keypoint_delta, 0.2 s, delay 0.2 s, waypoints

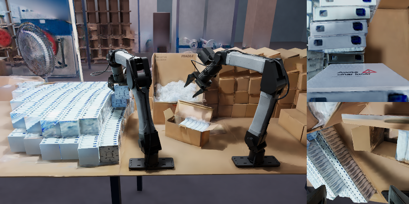R 188 400 1179, -60 76 26, 56 62 -54, 67. L -184 442 1331, 4 87 49, 100 -4 -1, 85. Camera 664, 0 37 93, 100 0 0

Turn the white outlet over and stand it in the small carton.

R508491522476482468464481471 L509487434511464516599493520
